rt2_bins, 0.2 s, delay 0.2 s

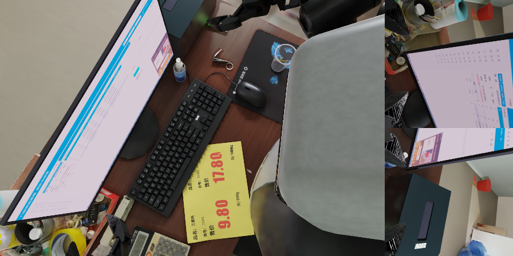R 380 -331 252, 79 22 -57, 26 -96 0, 92. L 363 296 227, 75 -31 -59, -38 -93 1, 92. Camera 201 90 889, 9 -17 -98, -88 -48 0

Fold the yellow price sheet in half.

0 128 128 128 128 128 128 0 111 93 116 133 128 95 32
